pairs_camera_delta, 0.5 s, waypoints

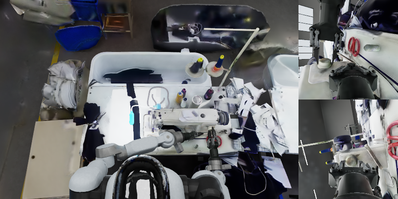R 386 185 1307, 0 -92 39, -19 38 91, 44. L 351 226 1380, 87 -4 50, -40 53 74, 0. Camera 1416, -1 -39 -92

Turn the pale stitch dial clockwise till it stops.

R: position x=-1 y=+0 z=+0 rotation rx=-0.2 ry=-26.4 rz=+11.0 grip=-4 | L: position x=-4 y=+4 z=+6 rotation rx=-0.4 ry=-0.8 rz=+0.3
